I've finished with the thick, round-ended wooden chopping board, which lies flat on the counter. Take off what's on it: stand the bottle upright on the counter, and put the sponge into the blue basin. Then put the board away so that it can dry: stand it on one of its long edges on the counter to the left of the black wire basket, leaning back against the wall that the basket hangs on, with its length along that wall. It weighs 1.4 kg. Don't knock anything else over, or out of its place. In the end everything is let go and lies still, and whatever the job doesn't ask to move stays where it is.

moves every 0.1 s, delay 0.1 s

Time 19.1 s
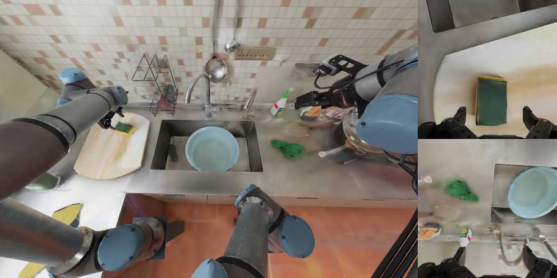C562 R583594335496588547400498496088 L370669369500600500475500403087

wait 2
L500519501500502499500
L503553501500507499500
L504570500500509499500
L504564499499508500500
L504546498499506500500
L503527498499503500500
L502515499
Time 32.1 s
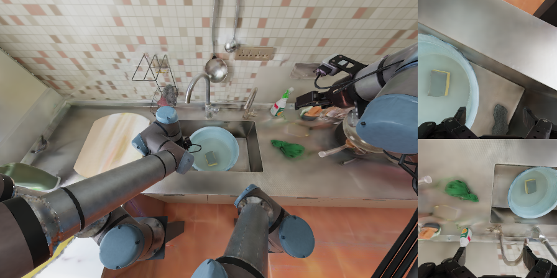C562 R583594335496588547400498496088 L455681326497600493410494458087

L436461440498496500500
L447471447498496500500
L461480459498497500500
L475488473
L486494484
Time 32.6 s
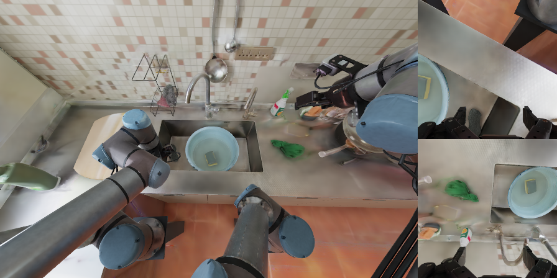C562 R583594335496588547400498496088 L439672312497600491411494455087

L493497491
L496499495
L498500497
L499500498
hold
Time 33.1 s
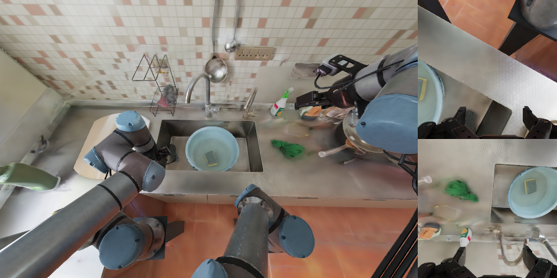C562 R583594335496588547400498496088 L437671309497600490412493454087

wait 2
L498498505501499500500
L494494518501495500500
L485487539502488500500
L472481565502481500500
L452478590503473500500
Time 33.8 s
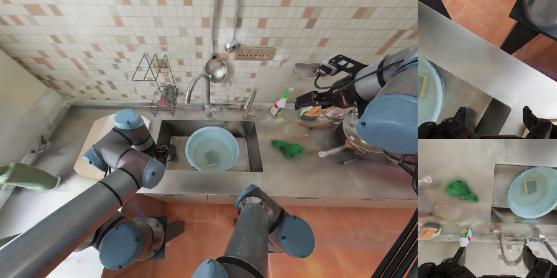C562 R583594335496588547400498496088 L435669312498600491413494450087

L426478611503466500500
L434484592503472500500
L408490600503467500500
L427495573502476501500
L396501582503470501500
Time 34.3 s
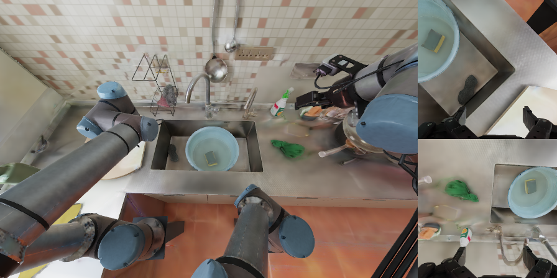C562 R583594335496588547400498496088 L415663342501600493434495425087

L417503561502478501500
L381510568503471501500
L405509550502478501500
L368518553502472501500
L395515538502478501500
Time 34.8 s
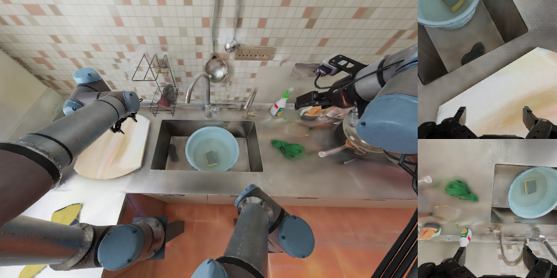C562 R583594335496588547400498496088 L389665359501600495454497411087

L361525534502473501500
L391521523502479501500
L362530516502475501500
L394524509502481501500
L373531500502478501500
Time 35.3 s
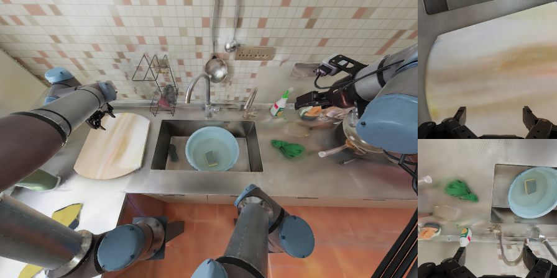C562 R583594335496588547400498496088 L353671369502600498477498403087

L366535491502477502500
L392529490501481501500
L398529485501482501500
L421524485501486501500
L445517489501491501500
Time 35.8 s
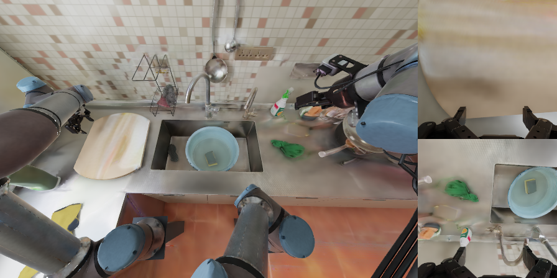C562 R583594335496588547400498496088 L316680366501600500499500400087

L465512492500494501500
L481507496500497501500
L490504499
L495502500
L497502501
